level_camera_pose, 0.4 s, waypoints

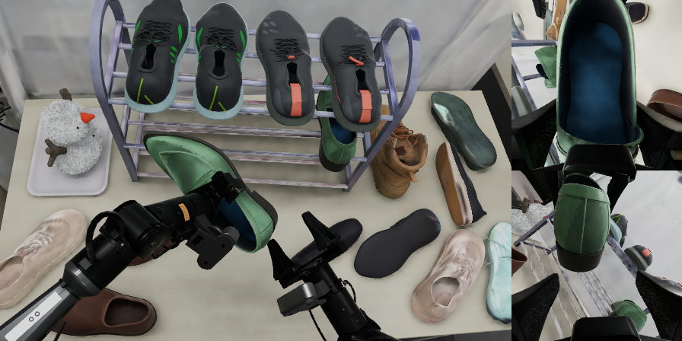R 132 767 246, -54 -11 83, 52 -82 23, 99. L 3 724 288, 54 69 48, -57 72 -40, 84. Camera 1046, 8 90 44, 100 -9 0
R533692311446489583552418523099 L501681322554569548443572460084

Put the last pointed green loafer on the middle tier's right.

R527689304433484572544413521099 L501681322554569548444572460043
